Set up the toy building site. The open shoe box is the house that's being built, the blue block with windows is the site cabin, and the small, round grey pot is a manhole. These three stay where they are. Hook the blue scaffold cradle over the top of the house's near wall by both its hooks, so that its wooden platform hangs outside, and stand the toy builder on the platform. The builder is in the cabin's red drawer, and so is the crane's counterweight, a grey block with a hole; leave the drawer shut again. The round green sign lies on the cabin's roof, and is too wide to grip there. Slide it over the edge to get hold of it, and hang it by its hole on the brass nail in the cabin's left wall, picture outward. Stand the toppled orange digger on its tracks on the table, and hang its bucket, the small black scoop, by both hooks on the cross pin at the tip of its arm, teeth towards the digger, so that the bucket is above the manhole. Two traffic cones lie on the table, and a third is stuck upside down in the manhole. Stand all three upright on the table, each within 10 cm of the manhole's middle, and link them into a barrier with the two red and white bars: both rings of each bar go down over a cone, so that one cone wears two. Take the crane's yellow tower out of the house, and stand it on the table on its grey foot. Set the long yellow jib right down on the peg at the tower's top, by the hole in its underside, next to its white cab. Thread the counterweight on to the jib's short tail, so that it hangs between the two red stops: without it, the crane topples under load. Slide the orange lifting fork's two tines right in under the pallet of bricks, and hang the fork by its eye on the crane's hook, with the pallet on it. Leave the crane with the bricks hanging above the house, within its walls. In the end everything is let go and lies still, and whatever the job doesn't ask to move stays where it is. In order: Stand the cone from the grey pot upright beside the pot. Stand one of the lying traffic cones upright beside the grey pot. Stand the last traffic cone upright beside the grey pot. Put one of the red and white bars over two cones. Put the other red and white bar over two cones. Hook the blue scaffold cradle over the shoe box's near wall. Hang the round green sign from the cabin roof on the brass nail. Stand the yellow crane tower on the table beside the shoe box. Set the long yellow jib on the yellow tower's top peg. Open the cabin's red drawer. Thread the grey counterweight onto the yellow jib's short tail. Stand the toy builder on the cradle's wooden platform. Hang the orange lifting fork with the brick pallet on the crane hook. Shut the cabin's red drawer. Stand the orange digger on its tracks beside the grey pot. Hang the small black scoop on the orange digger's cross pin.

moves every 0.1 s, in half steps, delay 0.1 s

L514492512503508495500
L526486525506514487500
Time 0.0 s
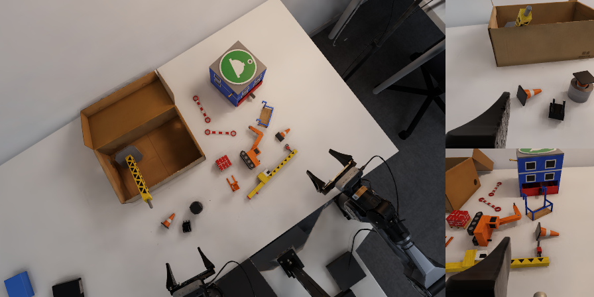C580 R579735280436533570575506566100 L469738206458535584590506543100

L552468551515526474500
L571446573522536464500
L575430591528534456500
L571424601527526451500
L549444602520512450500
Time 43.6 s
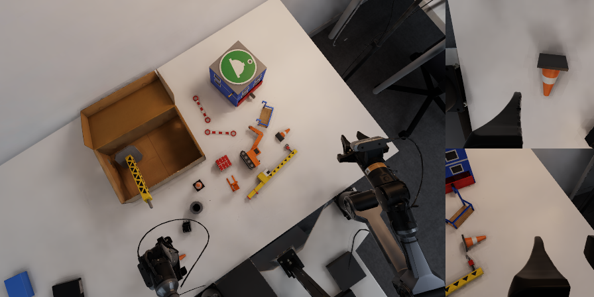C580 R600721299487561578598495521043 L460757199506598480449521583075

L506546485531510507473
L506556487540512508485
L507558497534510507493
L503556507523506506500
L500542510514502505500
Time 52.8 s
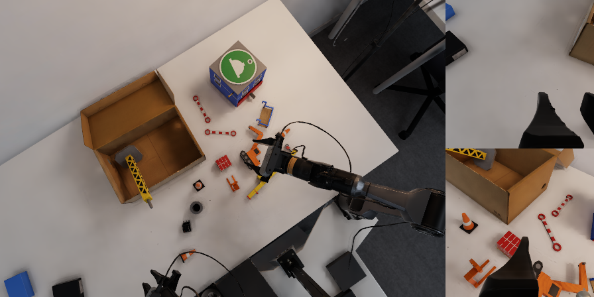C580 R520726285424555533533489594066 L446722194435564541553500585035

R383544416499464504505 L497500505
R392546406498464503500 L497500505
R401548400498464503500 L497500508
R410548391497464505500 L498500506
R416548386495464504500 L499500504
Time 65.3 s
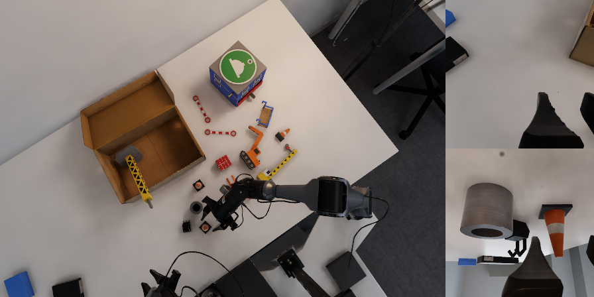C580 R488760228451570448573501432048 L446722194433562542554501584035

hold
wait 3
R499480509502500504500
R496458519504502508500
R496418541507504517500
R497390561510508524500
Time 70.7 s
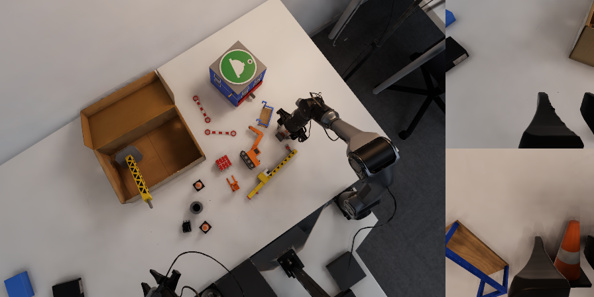C580 R559772312482597486563500423039 L446722194433562542554501584035

R497506491497500501494
R498506492
R498504492
R500504493
R500506493498502499470
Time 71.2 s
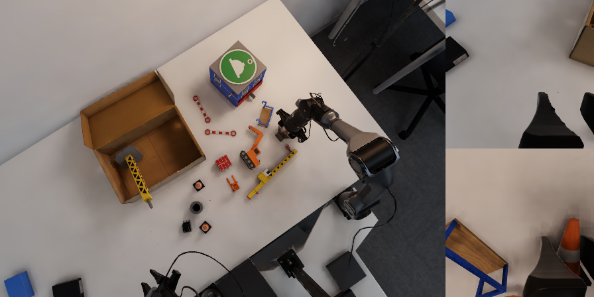C580 R559772312482597486563500423030 L446722194433562542554501584035

R502504494498502499470
R499504497500500500481
R501504498500500500482
R501504498498500499482
R501494498498502499490
R503482499
R506470516499520497490
R507460532501538498490
R512462557501562498490
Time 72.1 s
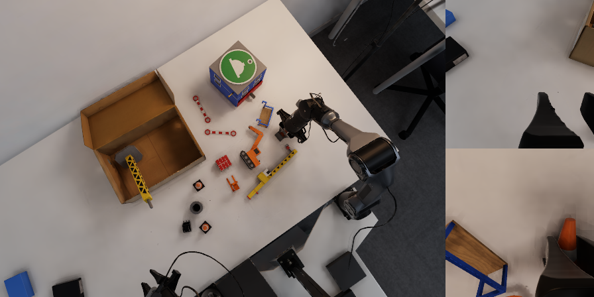C580 R559771311482597486559499419019 L446722194433562542554501584035

R520468577503580499490
R526474586502588501490
R528480590503590502490
R524484578503574502490
R520486562503558502490
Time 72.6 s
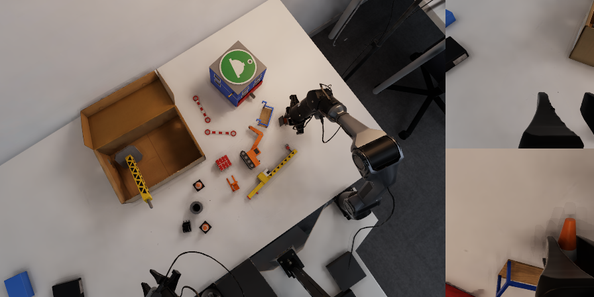C580 R562768324478597496508498400019 L446722194433562542554501584035

R513486541503532502490
R508488527504516501490
R505486518504506501490
R503486517
R504486515
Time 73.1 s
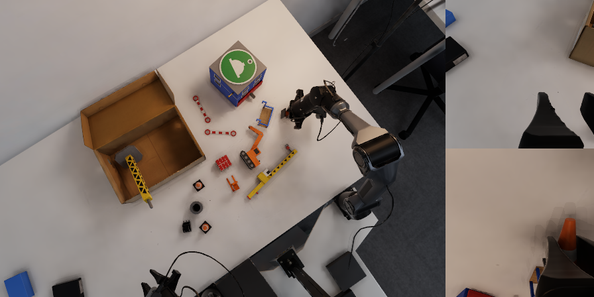C580 R564768329477597500490498401019 L446722194433562542554501584035

R504488515
R504490512
R503492507
R502494504
hold
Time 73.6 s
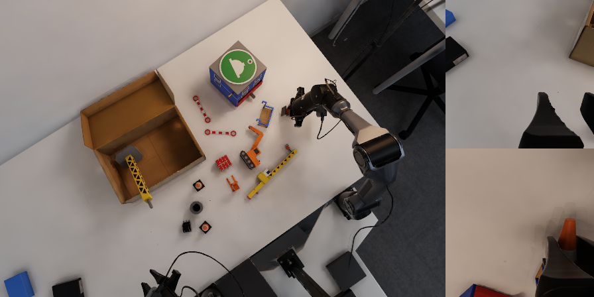C580 R564767331477597502489500401019 L446722194433562542554501584035

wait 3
R499508497
R501516498
R502526497498500499490
R502534494
R503536492
R501530491
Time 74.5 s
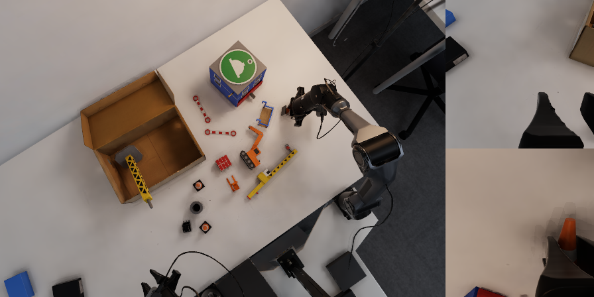C580 R565768332477597503488500401019 L446722194433562542554501584035

R498522492
R498516492
R498514492
R497514491
R497514491
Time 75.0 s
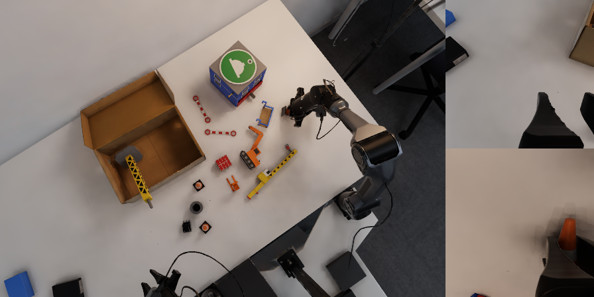C580 R565770332478597503488500401019 L446722194433562542554501584035

R498512492
R499508494497500501516
R498504496497500501516
R498502499500500500513
hold
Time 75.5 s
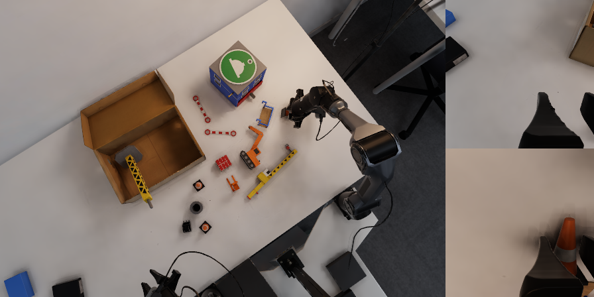C580 R565772331477597502488499401033 L446722194433562542554501584035

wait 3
R507476497
R514450497
R519430496
R524416500
R519436504
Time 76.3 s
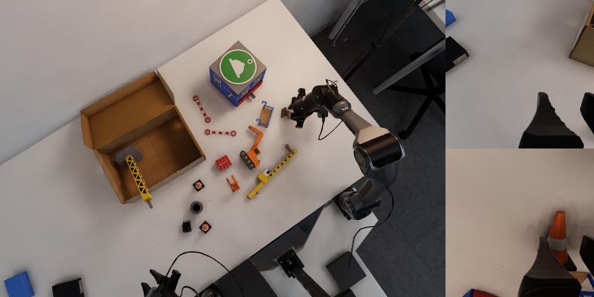C580 R566766330477597501489499401034 L446722194433562542554501584035

R511458505
R507478505
R507484505
R505482506
R505482506
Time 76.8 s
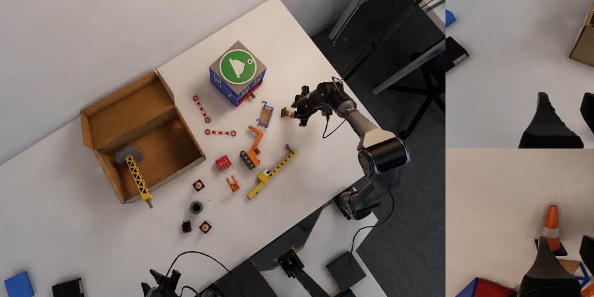C580 R567762330477597501489498401034 L446722194433562542554501584035

R504486505
R502490504
R502496501
hold
hold
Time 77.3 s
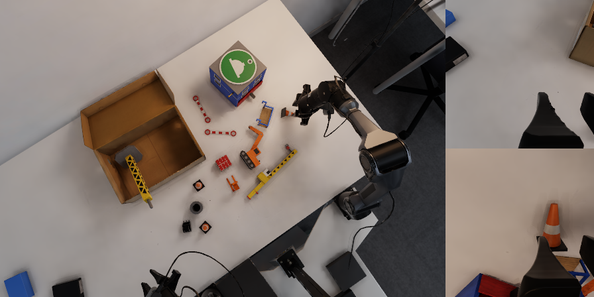C580 R568760331477597502488499401034 L446722194433562542554501584035

hold
R502506494496498509516
R506512487492496519516
R509520480489494536525
R511526471488492552517
R513520482498496562522
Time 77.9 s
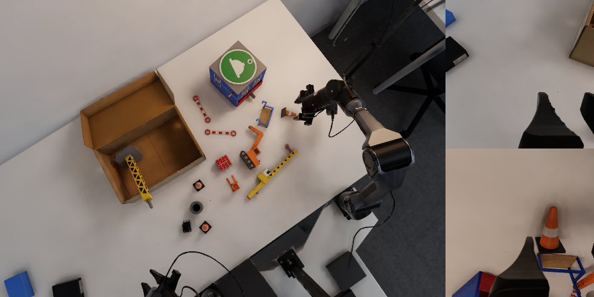C580 R570760330466594499490496401062 L446722194433562542554501584035

R512512496510502566514
R510506507516506555507
R508502513518508541500
R503502507510506524500
R498506499502502511500
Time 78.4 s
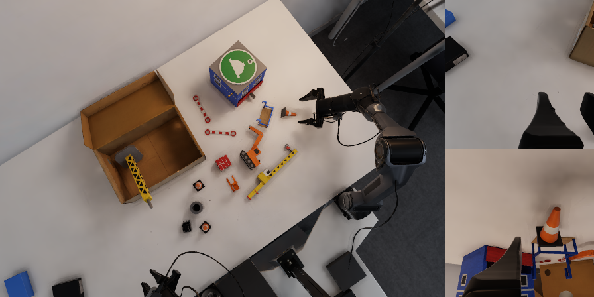C580 R573760331435575508489500401080 L446722194433562542554501584035

R496510492497500505500
R496510492495500504500
R496510492495502504500
R496510492495502504500
R497510493
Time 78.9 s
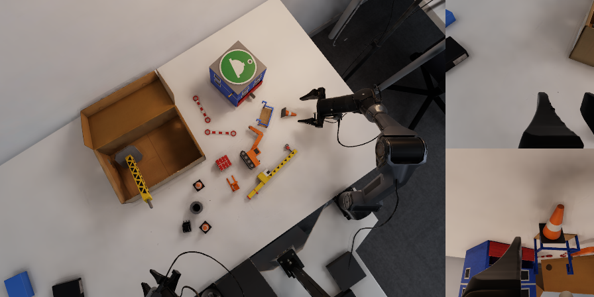C580 R573760331433573509488501401080 L446722194433562542554501584035

R499506494
R499504497
hold
hold
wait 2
R493508500500500500475
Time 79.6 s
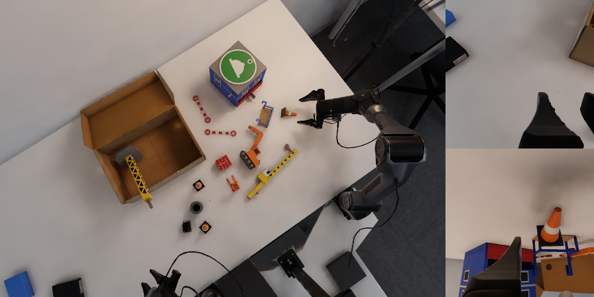C580 R573761330432573508488499401080 L446722194433562542554501584035

R484516501500498500475
R472528502501498498474
R462536505501498498486
R460540509502500497494
R462540510
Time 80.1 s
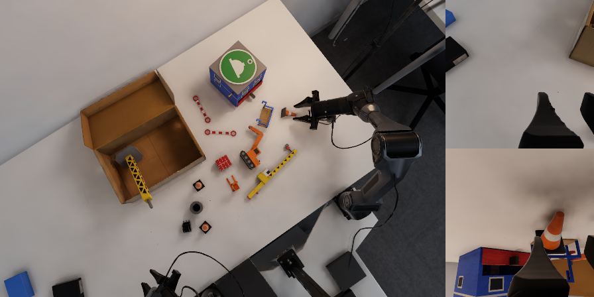C580 R568766330431572506489498401043 L446722194433562542554501584035

R470532511
R478524511
R488514511
R493508510
R499506509
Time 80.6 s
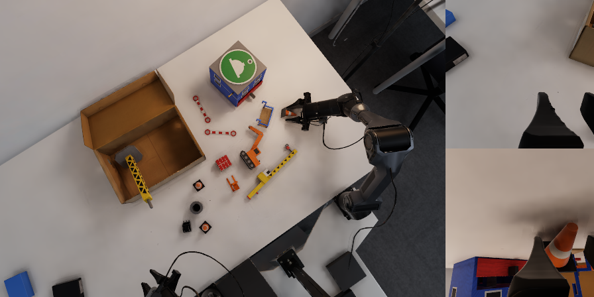C580 R563770330431572507489498401043 L446722194433562542554501584035

R500506507
R502506508503500495487
R502508508503500495487
R501506506502500497493
R500506500
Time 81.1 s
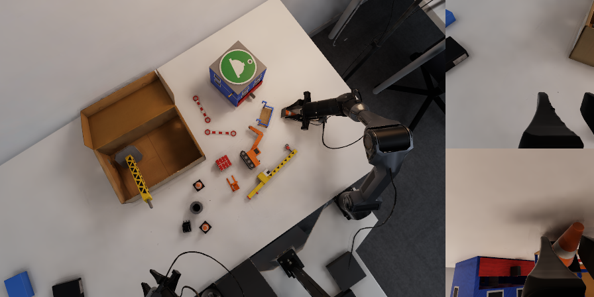C580 R563770331431572508488499401030 L446722194433562542554501584035

R500506500
R502506501
R502504501500502500470
R502504501500500500470
R501504498500500500481
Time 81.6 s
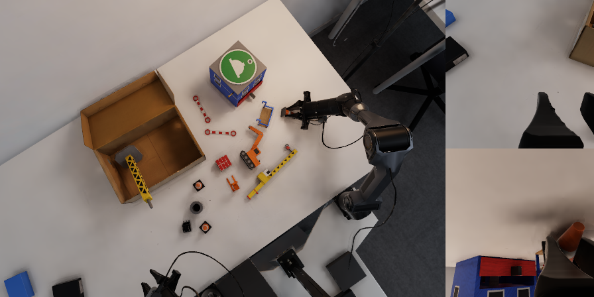C580 R563770332431572508488500401020 L446722194433562542554501584035

R502504497498500499481
R502504497498500499481
R501490498501500498490
R501474498504498498490
R493436500521494495490
R486396503539488493490
R467370494558476489490
R453366487569468485490
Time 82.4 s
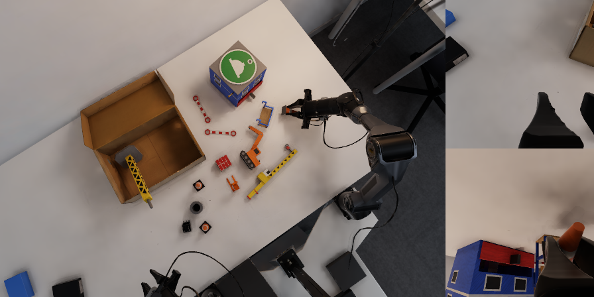C580 R562762332434574515492513401020 L446722194433562542554501584035

R442382472574460481490
R433396463574456478490
R427412452575454476490
R424420448575452476490
R423430442574452478490
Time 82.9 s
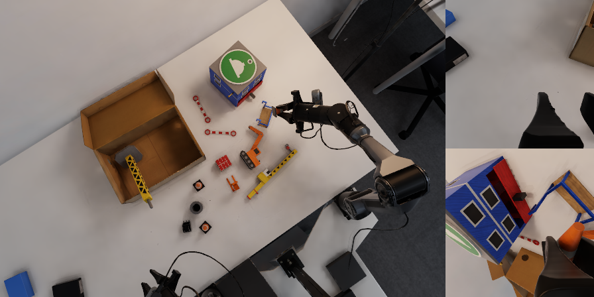C580 R548743325438572532525556421020 L446722194433562542554501584035

R421432438574450478490
R419438431572450480490
R418440426574448481490
R419446417574448481490
R419450413574448481490
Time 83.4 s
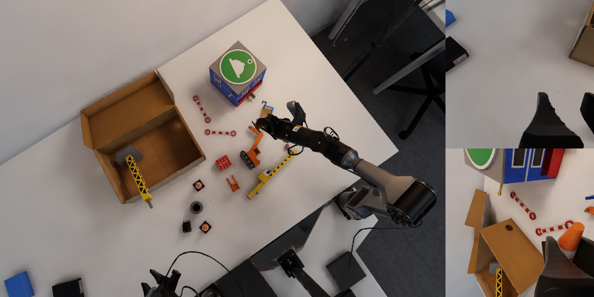C580 R530734311435564541556577470020 L446722194433562542554501584035

R421454404575448484490
R421458396573448485490
R422466388573448485490
R424476384573450485490
R432496380569454485490
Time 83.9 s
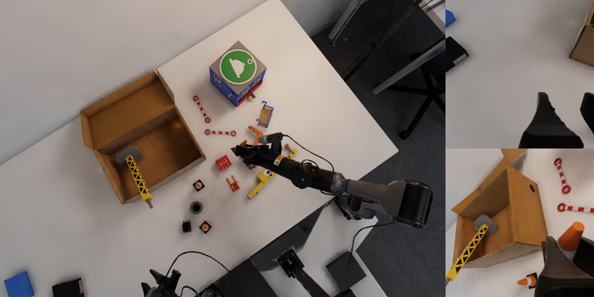C580 R512730289426551543566568533020 L446722194433562542554501584035

R436510378565456484490
R442526380562456484490
R447536380560458483490
R453552389556460483490
R459564398553464483490
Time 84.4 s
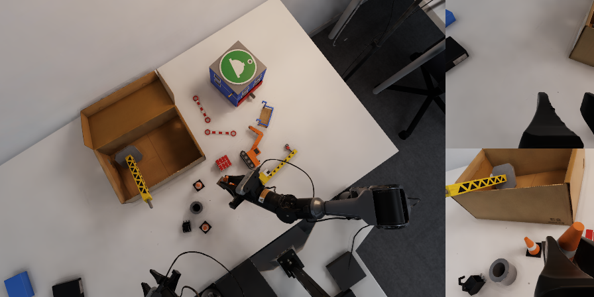C580 R500739262420546537555534576020 L446722194433562542554501584035

R465578417544470482490
R472588432539476483490
R479580454526482487490
R482570470518488491490
R483538486508494498490
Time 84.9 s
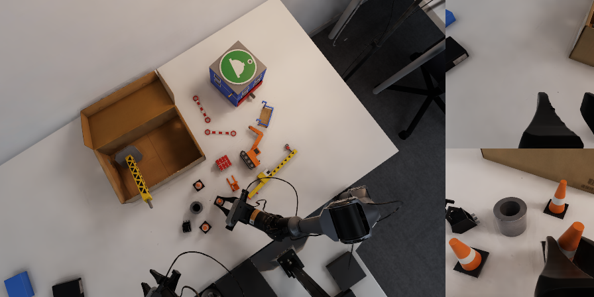C580 R497762247421551534541502591020 L446722194433562542554501584035

R485512494
R486490500500500507490
R487482498499500509490
R490482498498500506490
R490482498497500505490
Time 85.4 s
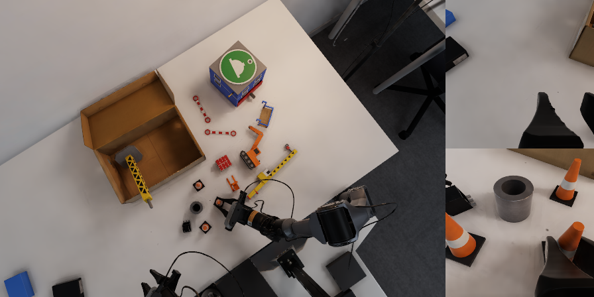C580 R496768247421551535540498592020 L446722194433562542554501584035

R490482498
R490482498497498505490
R491484499
R494486498
R497490498
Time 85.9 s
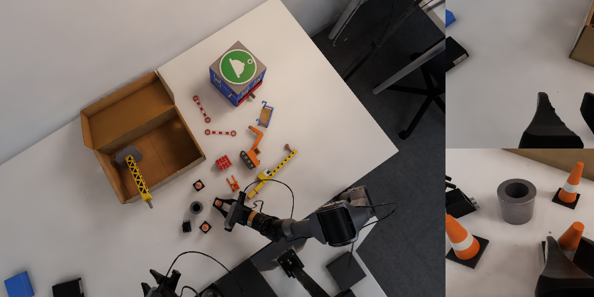C580 R495767246420550534539498592020 L446722194433562542554501584035

R497494501
hold
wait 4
R502502501
R503504502499502502490
R503508502497504501490
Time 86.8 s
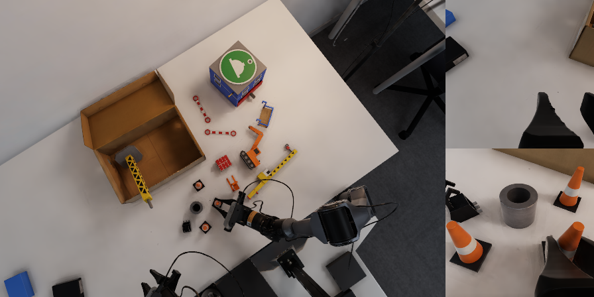C580 R495766246420549534539500592020 L446722194433562542554501584035

R507514505496504499490
R507516505
R507518505
R505516503
R507516505
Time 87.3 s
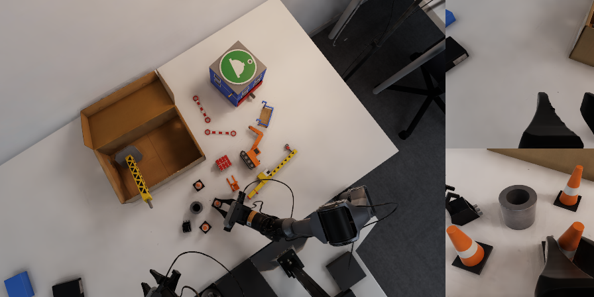C580 R495766246420549533540503591020 L446722194433562542554501584035

R507514505
R507514505
R507512505
R505510503
R505506503503500499528
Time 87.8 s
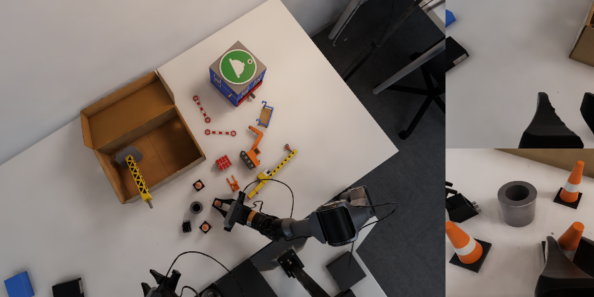C580 R495767246420550533540503592020 L446722194433562542554501584035

R505504503502500501528
R503502502500500500522
hold
hold
hold
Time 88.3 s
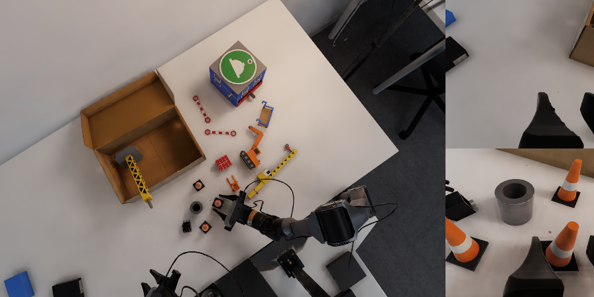C580 R495768246420550534540502591047 L446722194433562542554501584035

hold
R515492493
R525486488
R530480484
R519480486
R515480489
R516480491
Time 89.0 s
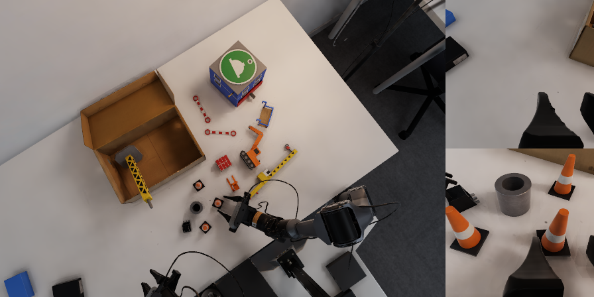C580 R500767245421551534540502591047 L446722194433562542554501584035

R516480491
R516480491
R513480492
R513480492
R512482494
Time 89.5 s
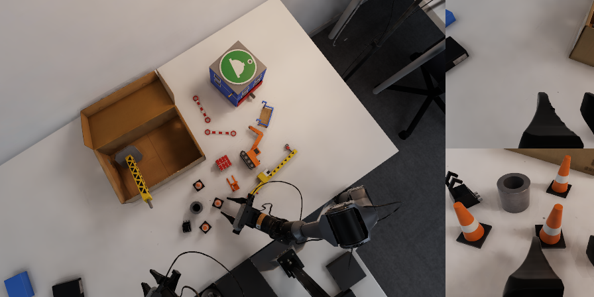C580 R503764244421551534540503591047 L446722194433562542554501584035

R508486496
R504488498
R501490498
R499490497
R499490497
R499490497
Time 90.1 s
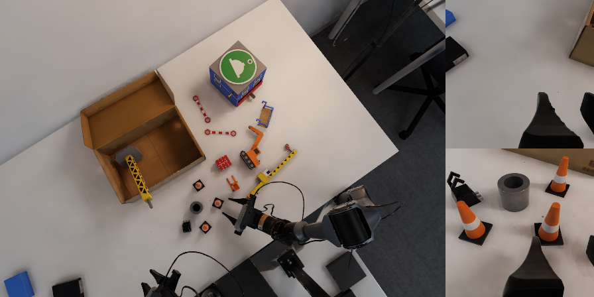C580 R504764243421551534541502591047 L446722194433562542554501584035

R499490497
R500494500
hold
hold
hold
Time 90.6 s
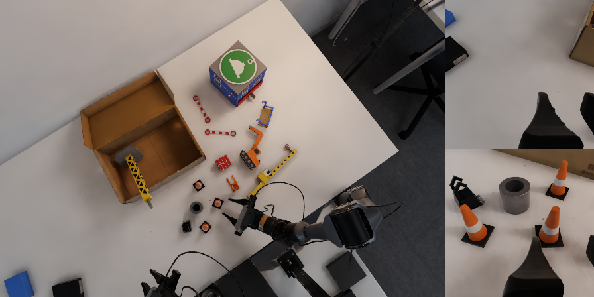C580 R504762243420550534541503591047 L446722194433562542554501584035

hold
R493480503498500503500
R485460507495500507500
R476418517491498513500
R467390526487496515500
R463366535487492518505
R464358541490488518505
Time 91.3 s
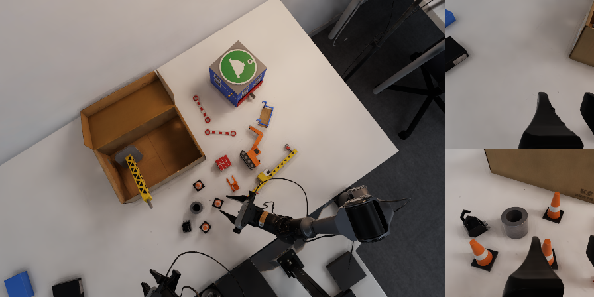C580 R501749246417545532541510591048 L446722194433562542554501584035

R474368555499482509507
R482380565504478501505
R488430584513472482506
R493476598518468466500
R499538604517468451505
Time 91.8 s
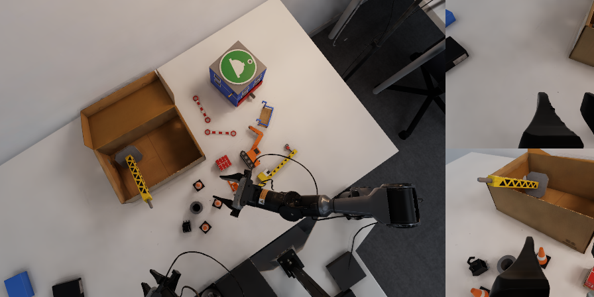C580 R496726262413543523531512594059 L446722194433562542554501584035

R503576604514470444500
R506602604507474444500
R512614606502476445500
R517608609497478452500
R521602614496482456500
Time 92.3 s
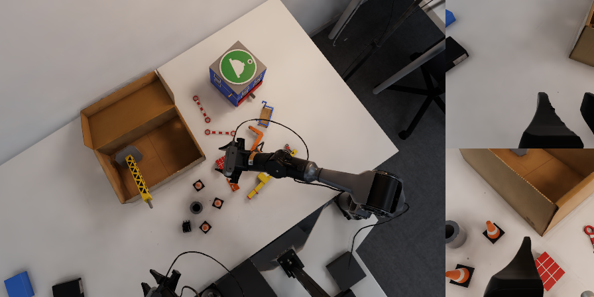C580 R498741285430570513516498599063 L446722194433562542554501584035

R527592616495484462505
R532584619492486465505
R530564597494488474500
R526548574494492481500
R515528537495494489500
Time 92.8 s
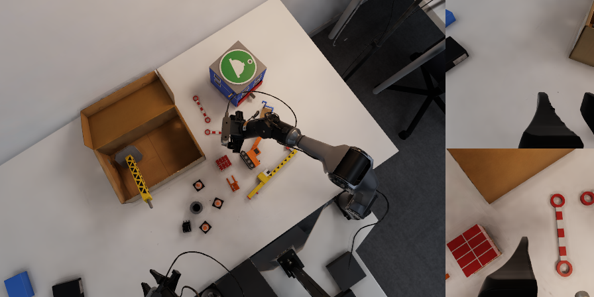C580 R503757308446584505508499600067 L446722194433562542554501584035

R507514515496496495500
R503506502
hold
hold
hold
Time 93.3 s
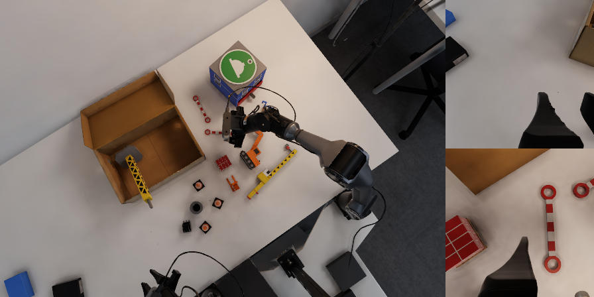C580 R504759311448586504506499600067 L446722194433562542554501584035

hold
hold
hold
hold
hold
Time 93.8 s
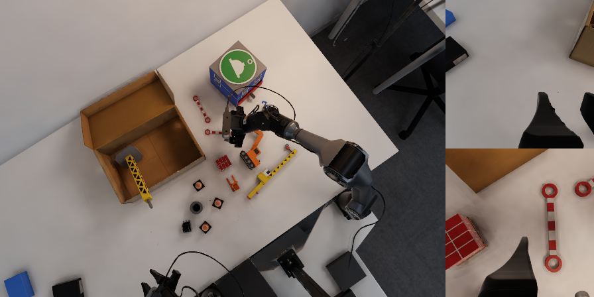C580 R505760311449586503506500600067 L446722194433562542554501584035

R496506499500500500479
R490514500500500500479
R483524500501500498469
R478532500501500498479
R474534499502500501490
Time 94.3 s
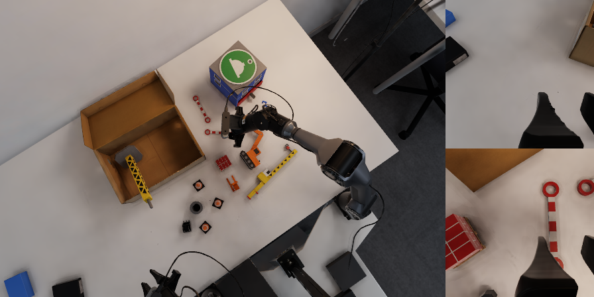C580 R504763311450587502505501600032 L446722194433562542554501584035

R473532501
R476524503
R477516501
R480512501
R480510501
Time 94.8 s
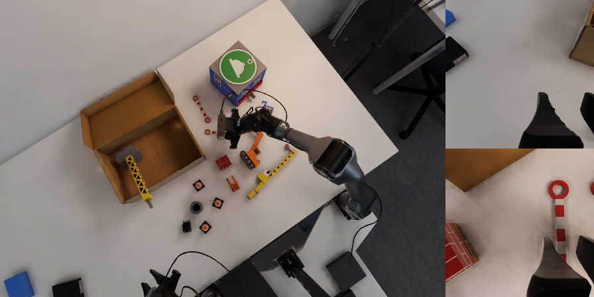C580 R501769311451587501505501600027 L446722194433562542554501584035

R480510501
R483508500
R486508500
R486508500
R486504500
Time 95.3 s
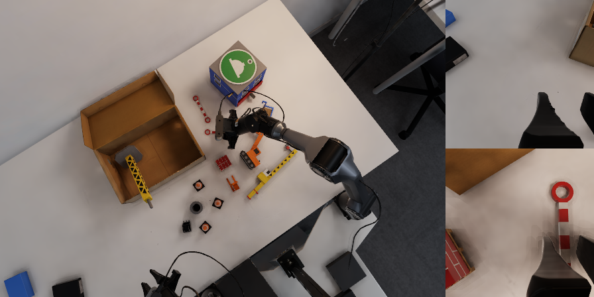C580 R499772312451587502505501600027 L446722194433562542554501584035

R488502499
R492502497
R492502497
R492502497
R492502497
R495502497
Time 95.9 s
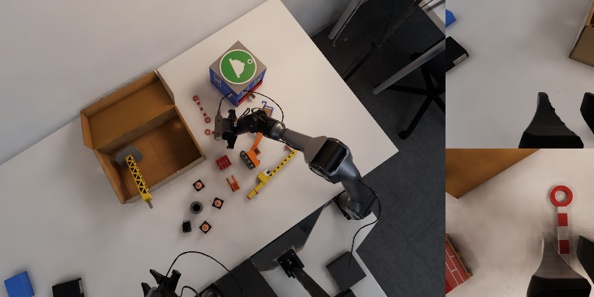C580 R498772312450587502505500600027 L446722194433562542554501584035

hold
hold
hold
hold
R503502499500500500489
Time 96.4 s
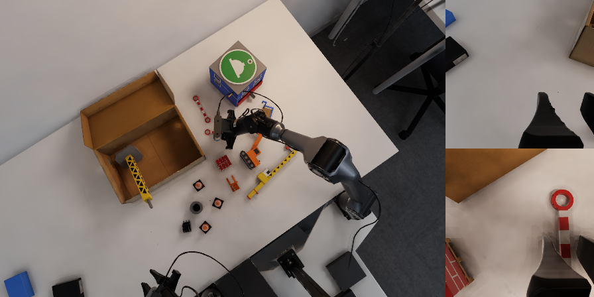C580 R497772312449586503505500600027 L446722194433562542554501584035

R503504499500500500489
R503504499501500498479
R503504499501500498484
R503504499501500498493
R503504499499500497493
